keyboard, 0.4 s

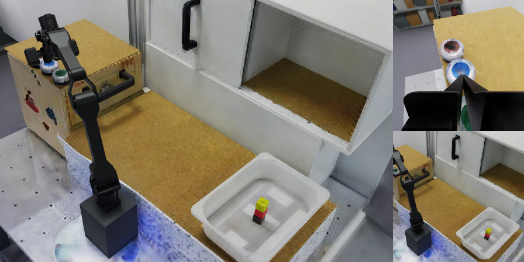R -509 887 1440, -38 68 63, 86 0 51, 0. Camera 1184, 4 65 76, 100 -6 0

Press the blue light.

> a9 f10 w16
